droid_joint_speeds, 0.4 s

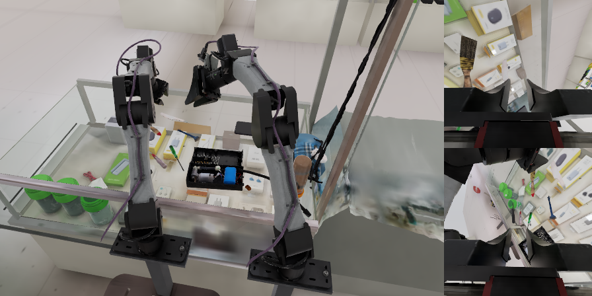R joints 27 129 127 -48 -44 9, 414 165 205, 9 82 -56, 60 -49 -63, 35. L joints 18 137 122 -39 1 -61, 573 336 85, 55 16 -82, 82 -25 51, 38. Camera -370 -74 774, 71 13 -69, 18 -98 0

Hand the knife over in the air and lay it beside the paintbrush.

[0.00, 0.00, 0.00, 0.00, 0.00, 0.00, 0.59, 0.00, -0.03, 0.01, -0.01, 0.00, 0.00, 0.56]
